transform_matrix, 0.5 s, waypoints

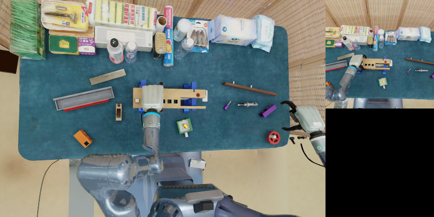R 346 -427 241, 3 38 -93, 99 11 8, 98, tips -26 72 139, -34 154 141, -40 78 98, -55 78 85, -68 79 71. L 423 95 168, -1 -49 -87, 100 0 -1, 82, tips -3 81 136, 11 147 149, 17 79 86, 33 80 75, 51 81 70. Camera 352 246 948, 4 -20 -98, -1 -98 20
right matrix: -0.126 0.992 0.031 0.346 0.921 0.106 0.376 -0.427 0.370 0.076 -0.926 0.241; gripper: 0.098; thumb: -0.026 0.072 0.139; index: -0.034 0.154 0.141; middle: -0.040 0.078 0.098; ring: -0.055 0.078 0.085; little: -0.068 0.079 0.071
left matrix: -0.001 1.000 -0.005 0.423 0.871 -0.002 -0.491 0.095 -0.491 -0.005 -0.871 0.168; gripper: 0.082; thumb: -0.003 0.081 0.136; index: 0.011 0.147 0.149; middle: 0.017 0.079 0.086; ring: 0.033 0.080 0.075; little: 0.051 0.081 0.070

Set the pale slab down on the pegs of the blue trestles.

right matrix: -0.125 0.992 0.030 0.346 0.921 0.105 0.376 -0.427 0.369 0.075 -0.926 0.241; gripper: 0.104; index: -0.035 0.153 0.141
left matrix: -0.003 1.000 -0.006 0.424 0.872 0.000 -0.490 0.096 -0.490 -0.007 -0.872 0.159; gripper: 0.035
